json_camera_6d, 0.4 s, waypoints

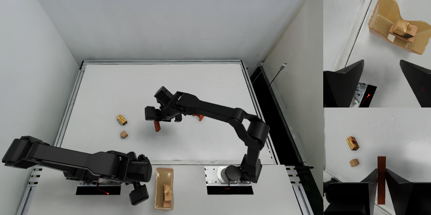R -23 57 803, -49 33 81, 87 9 49, 11. L -87 301 665, 29 54 79, 37 70 -61, 69. Camera 828, 0 -51 -86
{"right": {"position": [-0.023, 0.057, 0.803], "rotation": [-0.085, -0.941, 0.329, 0.869, 0.092, 0.486], "gripper": 0.011}, "left": {"position": [-0.087, 0.301, 0.665], "rotation": [0.880, -0.476, -0.004, 0.374, 0.696, -0.613], "gripper": 0.069}}

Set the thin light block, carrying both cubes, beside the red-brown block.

{"right": {"position": [-0.031, -0.008, 0.908], "rotation": [-0.134, -0.938, 0.321, 0.783, 0.098, 0.614], "gripper": 0.000}, "left": {"position": [0.002, 0.342, 0.649], "rotation": [0.936, -0.204, -0.286, 0.008, 0.827, -0.563], "gripper": 0.069}}
